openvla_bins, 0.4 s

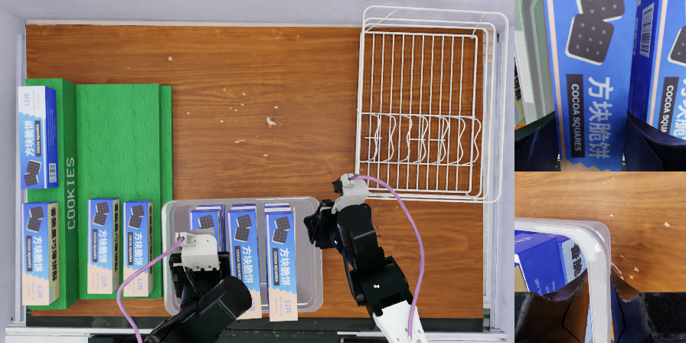R 119 103 867, -37 -46 81, 91 -2 41, 17. L -101 186 789, -4 -50 86, 100 -4 2, 52. Camera 971, 0 2 -100

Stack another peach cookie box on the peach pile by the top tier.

128 128 128 128 128 128 2 84 131 126 129 138 135 34
